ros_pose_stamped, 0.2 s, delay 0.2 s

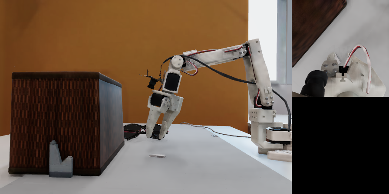R 257 28 44, 22 1 -97, -67 -72 -16, 27. Camera 233 565 112, 9 -100 1, -100 -8 2
pose: {position: {x: 0.2568, y: 0.0279, z: 0.0436}, orientation: {x: -0.922, y: 0.370, z: -0.103, w: 0.046}}
gripper: {position: 0.0273}

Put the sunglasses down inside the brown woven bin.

pose: {position: {x: 0.2615, y: -0.0254, z: 0.0501}, orientation: {x: -0.736, y: 0.662, z: -0.116, w: 0.079}}
gripper: {position: 0.0334}
